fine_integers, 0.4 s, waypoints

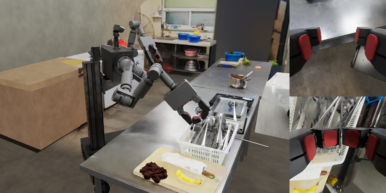R 348 -876 206, 60 -30 -75, 65 -37 67, 1. L 545 196 349, 20 -58 -79, -94 -35 1, 106. Base. Camera -568 -2055 900, 38 86 -34, 92 -40 0
34824,-87562,20575,21321,12639,5096,54,54531,19568,34861,21830,-15146,7368,10600,0,0,0

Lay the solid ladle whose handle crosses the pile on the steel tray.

35100,-87673,27232,21203,12618,5144,0,54543,19585,34856,21818,-15154,7368,10582,0,1,-4
